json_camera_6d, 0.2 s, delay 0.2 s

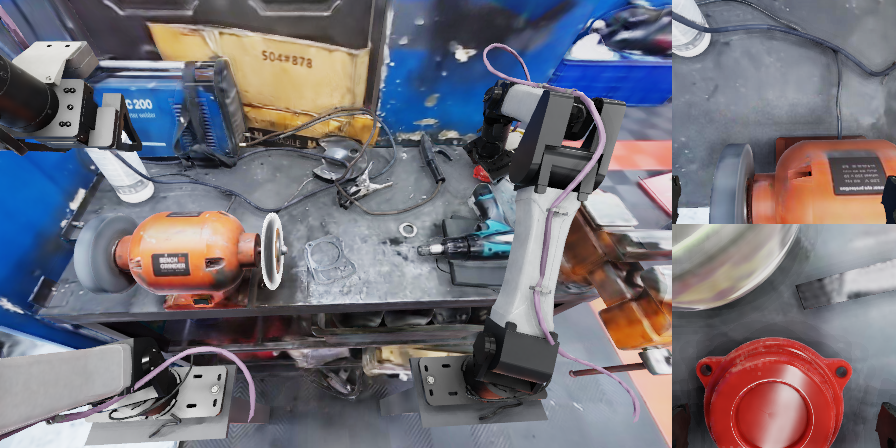R 414 -146 779, 31 45 84, 34 77 -54, 81. L -321 -109 382, -3 15 99, 100 -1 3, 90. Camera 563, 3 -57 -82
{"right": {"position": [0.414, -0.146, 0.779], "rotation": [0.888, -0.451, -0.088, 0.338, 0.772, -0.538], "gripper": 0.081}, "left": {"position": [-0.321, -0.109, 0.382], "rotation": [-0.015, -0.989, 0.148, 0.999, -0.011, 0.033], "gripper": 0.090}}

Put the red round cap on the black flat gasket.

{"right": {"position": [0.414, -0.146, 0.786], "rotation": [0.882, -0.464, -0.082, 0.355, 0.769, -0.531], "gripper": 0.080}, "left": {"position": [-0.321, -0.109, 0.382], "rotation": [-0.015, -0.989, 0.148, 0.999, -0.011, 0.033], "gripper": 0.090}}
